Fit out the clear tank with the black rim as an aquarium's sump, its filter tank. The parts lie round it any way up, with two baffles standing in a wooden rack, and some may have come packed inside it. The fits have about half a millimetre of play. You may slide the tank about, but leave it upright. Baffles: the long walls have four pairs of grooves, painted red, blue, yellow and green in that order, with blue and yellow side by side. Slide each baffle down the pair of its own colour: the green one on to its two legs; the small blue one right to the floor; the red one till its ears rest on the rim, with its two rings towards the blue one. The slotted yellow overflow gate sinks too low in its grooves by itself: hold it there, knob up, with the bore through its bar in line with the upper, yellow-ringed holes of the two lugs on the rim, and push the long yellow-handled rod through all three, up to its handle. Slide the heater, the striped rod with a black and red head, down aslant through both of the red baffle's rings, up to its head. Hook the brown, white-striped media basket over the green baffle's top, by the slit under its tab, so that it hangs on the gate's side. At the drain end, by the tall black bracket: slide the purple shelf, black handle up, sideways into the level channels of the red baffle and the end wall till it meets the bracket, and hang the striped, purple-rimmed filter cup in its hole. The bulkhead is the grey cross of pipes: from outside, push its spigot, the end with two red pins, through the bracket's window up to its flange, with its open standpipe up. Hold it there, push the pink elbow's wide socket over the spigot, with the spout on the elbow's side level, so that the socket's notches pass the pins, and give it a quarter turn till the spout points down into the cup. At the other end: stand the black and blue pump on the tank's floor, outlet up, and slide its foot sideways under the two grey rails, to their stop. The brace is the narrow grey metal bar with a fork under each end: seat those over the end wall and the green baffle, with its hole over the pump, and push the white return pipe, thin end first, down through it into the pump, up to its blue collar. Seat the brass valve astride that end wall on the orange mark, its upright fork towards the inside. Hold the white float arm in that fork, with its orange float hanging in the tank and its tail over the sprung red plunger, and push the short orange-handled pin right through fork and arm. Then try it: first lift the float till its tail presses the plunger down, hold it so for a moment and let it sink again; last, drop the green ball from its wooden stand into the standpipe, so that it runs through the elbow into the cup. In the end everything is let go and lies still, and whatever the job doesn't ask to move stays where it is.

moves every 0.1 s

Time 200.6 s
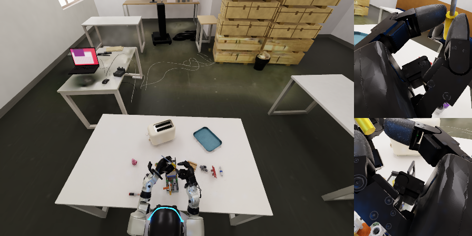C548 R501712341410470531535492593023e523749277 L492707344569432476469503405010e450745292

L507505499504504499494
L507504499503502500494
L508503498
L508503498
L507504498501501501494
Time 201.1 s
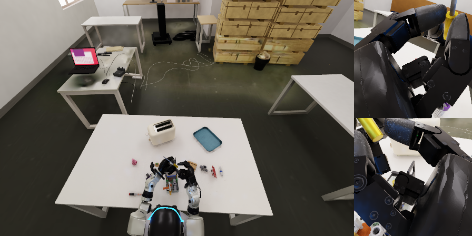C548 R501712341410470531535492593023e523749277 L495707343567432471466507406010e452745292

L504504500
L502504501
L501502501
hold
hold
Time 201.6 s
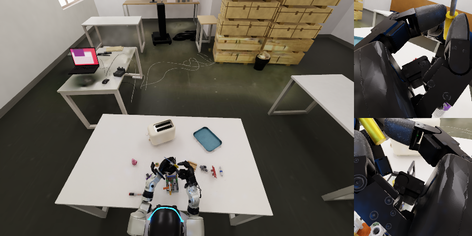C548 R501712341410470531535492593023e523749277 L496708343567432470466507406010e452745292

hold
hold
hold
hold
R500500500500500500474
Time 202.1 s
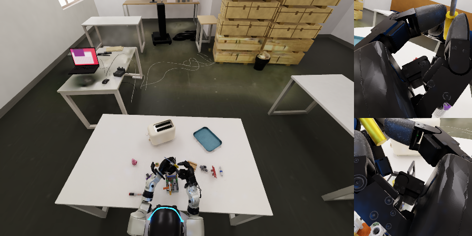C548 R501712341410470531535492593021e523749277 L496708343567432470466507406010e452745292

R501500500500500500474
R500500500500500500485
R500500500500500500492
R500500500500500500492
R500500500500500500492
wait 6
L500500500500500500522
L500500500500500500522
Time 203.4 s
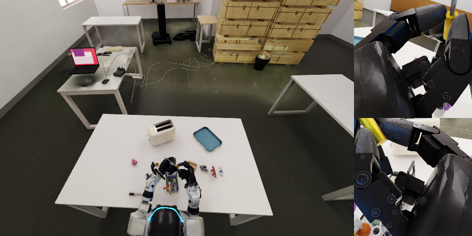C548 R501712341410470531535492593012e523749277 L496708343567432470466507406012e452745292

L500500500500500500516
L500500500500500500512
L500500500500500500509
L500501500500500500507
L500500500500500500506
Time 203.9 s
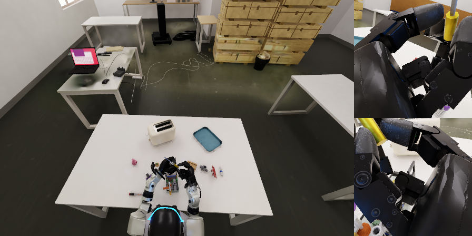C548 R501712341410470531535492593011e523749277 L496708343568433470466507406021e452745292

L500500500500500500506
L500500499500500500506
L500500499500500500505
L500500499500500500505
L500501500500500500505
L500501500500500500505
L500501500500500500505
L500500500500500500505
R506500500 L493503505500500500505
R512500500 L485506509500500500505
R519500499 L482513514505501510505
R524500499 L483517515510501518505
R532501499500500499492 L489523515515502529500
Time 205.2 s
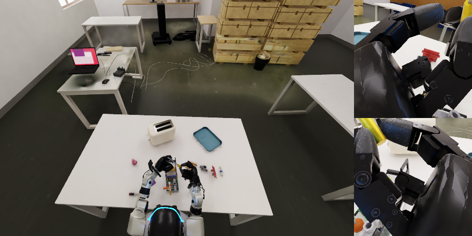C548 R507713341410470531535492593011e527748277 L491713347576445464463509408021e446742296

R539502500500499498492 L493527513517503535500
R548513503498496492492 L495529513519503539500
R554521505496493487492 L495529512520502540500
R553531508495491481492 L496529512520502540500
R548536509494489478492 L494528513521502540500
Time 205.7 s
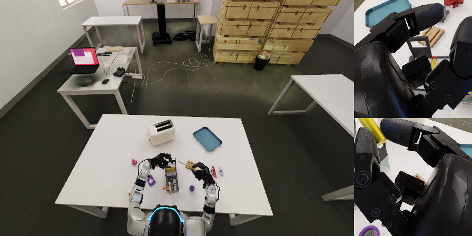C548 R527721342403489521522492597011e543744276 L490726351587507451451510414021e439732304

R541538510495490475492 L493527514521502540500
R535537510495490475492 L493528514521502540500
R524536510495490475492 L492528514521502539500
R518536510495490475492 L492526515521502539500
R507535509495490476492 L492521514519501534500
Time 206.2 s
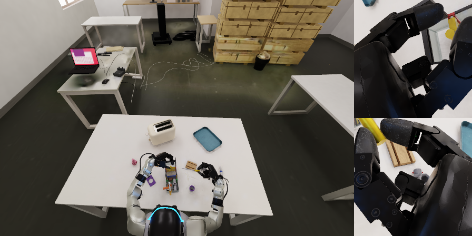C548 R537738345403526502501498600011e553736280 L490739355561567457440504420021e438725309

R500533509495490477492 L492518513516500529500
R497526508497492480492 L493511512513499521500
R498520507498494484492 L494506511511499516500
R501513505499497488492 L494499509507498509500
R502508506500498490492 L496495508505498504500
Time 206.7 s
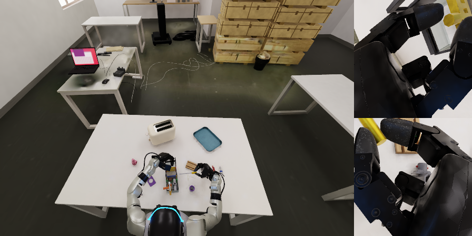C548 R533750347413547487488506599011e553734285 L489746356538586466437497423021e439722311

R504502505501500494492 L496492508503498500500
R506498505501501497492 L496491508503498499500
R506495504 L496491507503498499500
R506494504502502499492 L497491507503497499500
R506493504503502499492 L497492506502498499500
